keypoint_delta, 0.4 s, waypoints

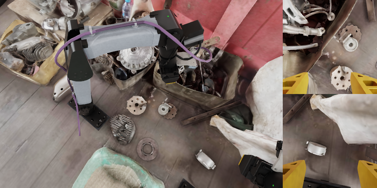R 339 504 -19, 20 90 39, 90 0 -44, 56. L 107 544 314, 18 98 -2, 8 -4 -100, 48. Camera 772, 0 92 39, 100 0 0

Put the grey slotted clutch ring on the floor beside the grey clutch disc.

R500500500496500502504500498 L558485561532494514536489505
